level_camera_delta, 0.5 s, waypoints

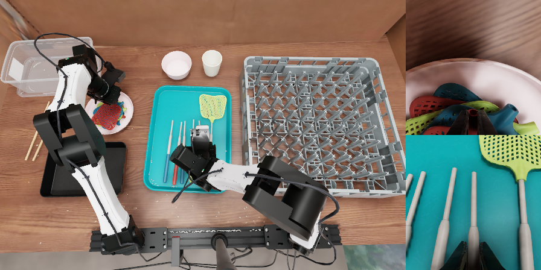R -15 774 251, -2 66 75, 100 0 3, 8. L -340 757 409, 5 99 12, 93 0 -36, 9. Camera 793, 0 94 33, 100 1 0

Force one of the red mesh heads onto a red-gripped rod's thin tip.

R492467507498499499492 L503457499501501500491
